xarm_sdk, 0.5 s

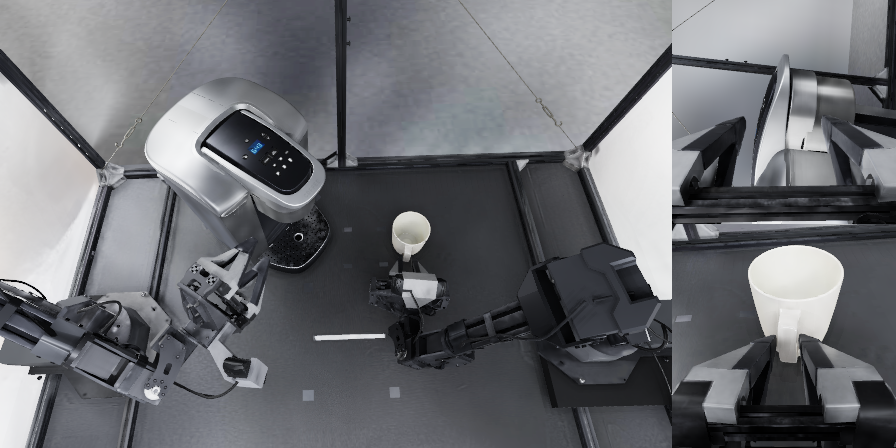R 148 -126 66, 95 -9 -31, -10 -100 1, 16. L 73 138 298, 82 -57 -1, -9 -11 -99, 59. Camera -143 18 841, 44 0 -90, -3 -100 -2
right.set_servo_cartesian([147.6, -125.7, 65.7, 178.9, -72.0, -4.4])
right.set_gripper_position(228)
left.set_servo_cartesian([73.5, 137.6, 298.2, -90.6, -7.9, -124.7])
left.set_gripper_position(834)

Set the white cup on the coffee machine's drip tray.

right.set_servo_cartesian([146.9, -124.7, 125.5, 180.7, -72.0, -5.8])
right.set_gripper_position(0)
left.set_servo_cartesian([73.7, 137.7, 298.2, -90.6, -7.8, -124.7])
left.set_gripper_position(846)
